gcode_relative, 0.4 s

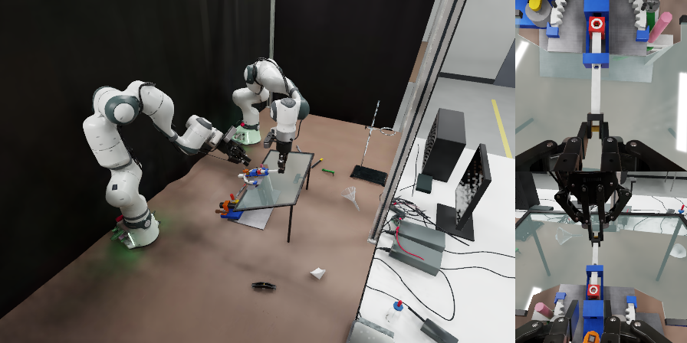R 312 -53 274, 82 18 -55, 21 -98 0, 30. L 492 -13 264, 0 -4 -100, -21 98 -4, 18. Camera 954 -1103 1122, -39 70 -60, 88 48 0

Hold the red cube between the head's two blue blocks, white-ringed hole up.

T1 G91 G1 X0.2 Y-0.9 Z1.0 A0.0 B0.0 C0.0 S29.5
T2 G91 G1 X-11.5 Y-3.0 Z-3.6 A0.1 B-0.2 C-0.3 S0.5
